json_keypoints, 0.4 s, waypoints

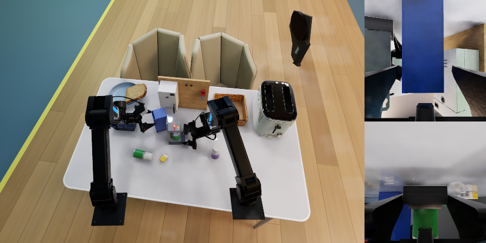R 382 -30 20, 6 82 -57, -100 7 -1, 66. L 469 135 109, 24 -86 -44, 96 27 0, 83. Camera -191 -28 1101, 54 0 -84, -4 -100 -3
{"right": {"points": [375.4, -129.1, 87.6, 425.2, -33.3, 19.9, 339.5, -27.7, 19.3]}, "left": {"points": [439.8, 239.1, 161.4, 518.7, 149.2, 109.0, 419.6, 121.4, 108.5]}}

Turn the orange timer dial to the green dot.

{"right": {"points": [375.3, -129.9, 87.2, 405.5, -34.2, 17.7, 360.5, -30.5, 17.8]}, "left": {"points": [434.4, 256.7, 171.1, 513.3, 166.1, 119.7, 413.3, 138.6, 119.3]}}
